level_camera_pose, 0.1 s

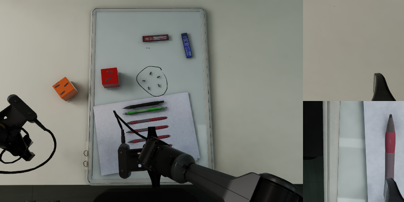R 14 806 -5, 1 100 0, -8 0 100, 20. L -343 741 44, 1 100 -1, 75 -1 -66, 40. Camera 865, 1 98 20, 100 -1 0
R504701249501600500492500600020 L414685261501600499575499434040

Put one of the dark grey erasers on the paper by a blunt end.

R504695258500600501513499599016 L414685261501600499576499434040
